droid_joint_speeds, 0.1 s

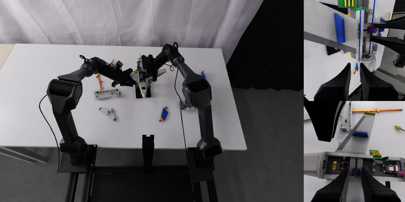R joints 15 131 -115 35 69 -90, 429 4 135, 0 57 -82, 98 17 11, 23. L joints -12 111 -73 -58 61 17, 363 71 136, 3 -74 -68, 8 -67 74, 16. Camera -191 -29 918, 49 -1 -87, 2 -100 2

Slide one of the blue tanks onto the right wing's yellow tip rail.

[-0.04, -0.07, 0.06, 0.00, 0.00, -0.03, 0.76, 0.00, 0.00, 0.00, 0.00, 0.00, 0.00, 0.84]
